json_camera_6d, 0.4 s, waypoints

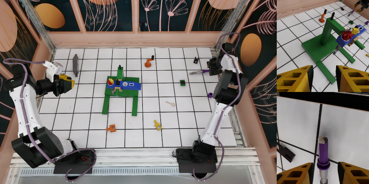R 448 -140 1133, -2 12 99, 16 98 -12, 32. L -304 -50 813, 69 -24 68, 70 47 -54, 28. Camera 967, 1 -49 -87
{"right": {"position": [0.448, -0.140, 1.133], "rotation": [0.987, -0.159, 0.035, 0.162, 0.980, -0.117], "gripper": 0.032}, "left": {"position": [-0.304, -0.050, 0.813], "rotation": [0.186, -0.851, -0.490, 0.698, 0.466, -0.544], "gripper": 0.028}}

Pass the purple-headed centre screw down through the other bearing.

{"right": {"position": [0.438, -0.138, 1.170], "rotation": [0.985, -0.172, 0.031, 0.174, 0.978, -0.116], "gripper": 0.033}, "left": {"position": [-0.303, -0.050, 0.813], "rotation": [0.186, -0.851, -0.491, 0.698, 0.466, -0.544], "gripper": 0.029}}
